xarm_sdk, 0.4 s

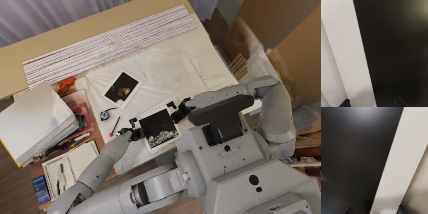R 274 21 25, -13 39 -91, 28 -87 -41, 34. L 264 246 24, -1 -40 -92, -11 -91 40, 33. Camera 94 198 1228, 24 -10 -97, -36 -93 1
right.set_servo_cartesian([273.8, 20.7, 24.7, -155.9, 0.3, 17.9])
right.set_gripper_position(319)
left.set_servo_cartesian([263.7, 245.5, 24.4, 156.5, -2.1, -5.9])
left.set_gripper_position(313)

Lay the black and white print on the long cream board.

right.set_servo_cartesian([267.3, 32.1, 64.0, -153.2, 0.4, 18.3])
right.set_gripper_position(310)
left.set_servo_cartesian([257.1, 228.7, 63.9, 153.1, -1.8, -6.3])
left.set_gripper_position(312)
